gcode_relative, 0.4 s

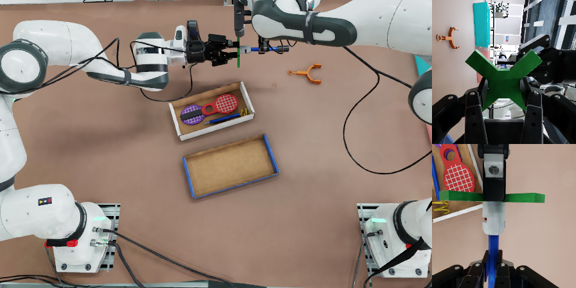R 565 -95 202, 0 -1 -100, 100 0 0, 13. L 567 -10 200, 0 -100 5, 5 5 100, 50. Camera -65 22 1036, 33 4 -94, 1 -100 -4

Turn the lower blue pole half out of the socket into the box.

T1 G91 G1 X0.7 Y-11.8 Z-0.9 A-0.9 B0.4 C0.2 S0.0
T2 G91 G1 X2.6 Y6.7 Z-2.2 A0.4 B-3.9 C0.4 S9.9
